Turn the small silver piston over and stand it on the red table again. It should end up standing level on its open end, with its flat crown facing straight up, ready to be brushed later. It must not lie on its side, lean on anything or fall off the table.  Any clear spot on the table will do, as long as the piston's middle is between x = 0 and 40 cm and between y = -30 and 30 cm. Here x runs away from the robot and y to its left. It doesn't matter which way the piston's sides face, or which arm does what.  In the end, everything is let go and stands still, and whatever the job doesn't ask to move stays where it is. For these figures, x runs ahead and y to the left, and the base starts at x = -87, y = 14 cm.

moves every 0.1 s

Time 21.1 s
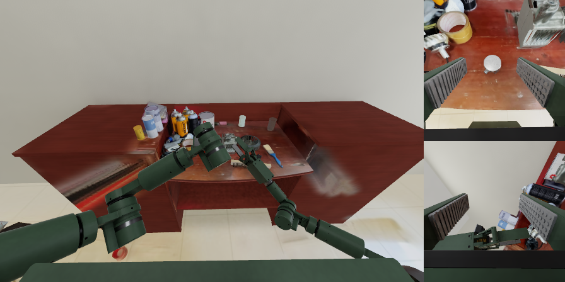C538 R525603385441456567493586550075e628633272 L493625388498578562600500502074e438594302 E500537

hold
hold
hold
hold
hold
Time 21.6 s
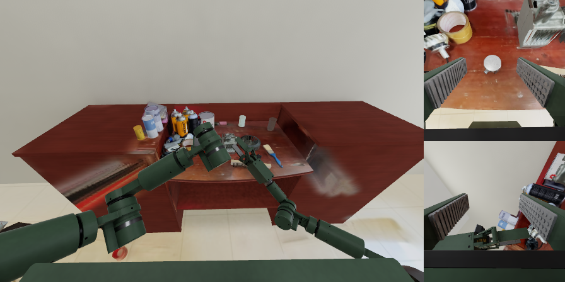C538 R525603385441456567493586550075e628633272 L493625388498578562600500502074e438594302 E500537

hold
hold
hold
hold
hold
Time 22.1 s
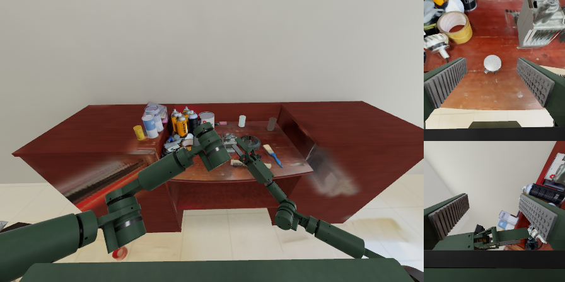C538 R525603385441456567493586550075e628633272 L493625388498578562600500502074e438594302 E500537

done
